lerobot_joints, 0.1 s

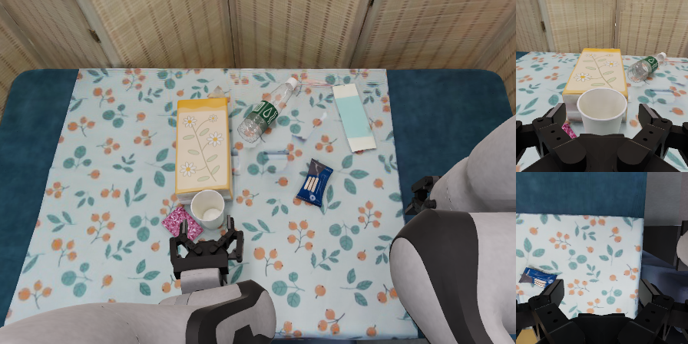R joints 1 -40 -1 -153 -1 113 46, 330 -253 302, -2 0 -100, -100 1 2, 85. L joints -13 3 -22 -165 135 118 145, 415 103 122, 93 9 -35, 9 -100 0, 85. Camera 201 -12 870, 40 1 -92, -1 -100 -1
{"right_j1.pos": 0.7, "right_j2.pos": -39.9, "right_j3.pos": -1.0, "right_j4.pos": -153.4, "right_j5.pos": -0.7, "right_j6.pos": 112.7, "right_j7.pos": 45.8, "right_grip.pos": 100, "left_j1.pos": -13.2, "left_j2.pos": 3.4, "left_j3.pos": -22.4, "left_j4.pos": -165.4, "left_j5.pos": 134.9, "left_j6.pos": 118.0, "left_j7.pos": 144.9, "left_grip.pos": 100}

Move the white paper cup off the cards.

{"right_j1.pos": 0.7, "right_j2.pos": -39.9, "right_j3.pos": -1.0, "right_j4.pos": -153.4, "right_j5.pos": -0.7, "right_j6.pos": 112.7, "right_j7.pos": 45.8, "right_grip.pos": 100, "left_j1.pos": -13.2, "left_j2.pos": 6.7, "left_j3.pos": -22.1, "left_j4.pos": -164.4, "left_j5.pos": 136.0, "left_j6.pos": 115.5, "left_j7.pos": 144.0, "left_grip.pos": 100}
